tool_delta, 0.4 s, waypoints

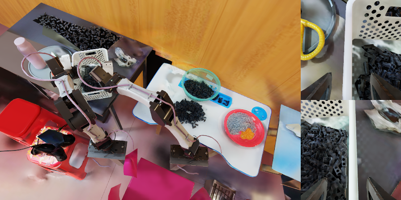R -222 794 553, -22 66 72, 97 9 21, 45. L -426 796 595, -9 65 75, 97 -11 21, 44. Camera 891, 2 89 46, 100 -2 0

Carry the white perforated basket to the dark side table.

R523502459502502503504 L532506469500502500505
